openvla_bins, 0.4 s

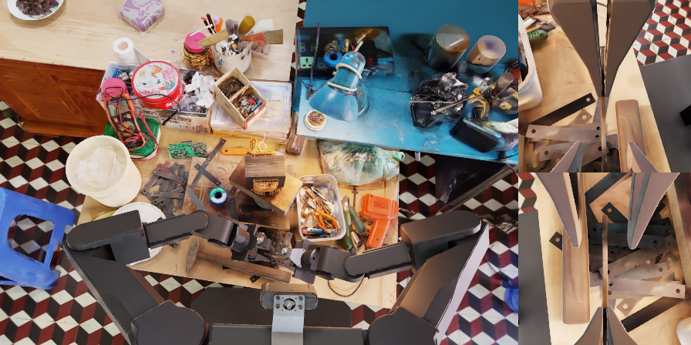R 82 244 1128, -52 15 84, 29 -89 34, 2. L 25 225 1127, 74 45 50, -31 89 -34, 29. Camera 1267, 1 -35 -93

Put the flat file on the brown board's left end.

128 128 128 128 128 128 0 129 129 127 128 128 128 76
